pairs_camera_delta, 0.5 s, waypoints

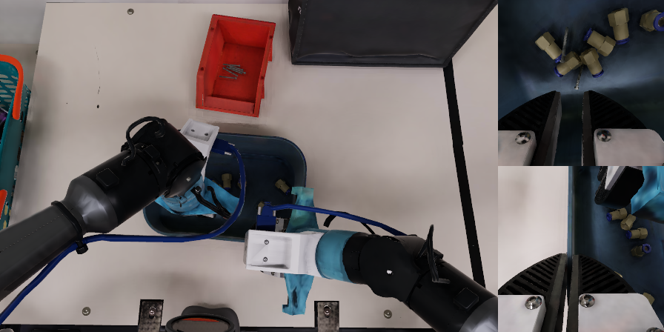R 10 113 614, -59 5 80, 8 -99 13, 3. L -94 66 656, -2 30 95, 96 27 -7, 18. Camera 691, 0 -28 -96

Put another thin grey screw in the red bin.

R: position x=+1 y=+1 z=+2 rotation rx=-0.3 ry=+0.3 rz=-0.2 grip=-3 | L: position x=+1 y=+7 z=+15 rotation rx=-1.3 ry=+1.7 rz=+8.7 grip=-5
